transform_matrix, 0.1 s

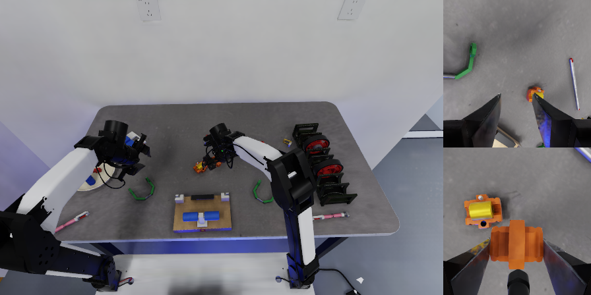R 421 -38 79, 36 26 -89, 56 -83 -2, 55. L 350 216 180, 46 -24 -86, 71 -48 51, 35. Camera -126 -53 815, 64 -1 -76, -1 -100 0
right matrix: 0.744 0.562 0.363 0.421 0.497 -0.827 0.263 -0.038 0.448 -0.015 -0.894 0.079; gripper: 0.055
left matrix: 0.535 0.711 0.457 0.350 0.843 -0.484 -0.235 0.216 0.054 0.511 -0.858 0.180; gripper: 0.035

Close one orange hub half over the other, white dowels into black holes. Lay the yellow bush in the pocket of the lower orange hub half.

right matrix: 0.678 0.644 0.354 0.424 0.560 -0.765 0.317 -0.025 0.475 -0.017 -0.880 0.081; gripper: 0.014
left matrix: 0.541 0.696 0.472 0.352 0.838 -0.491 -0.238 0.217 0.066 0.524 -0.849 0.186; gripper: 0.036
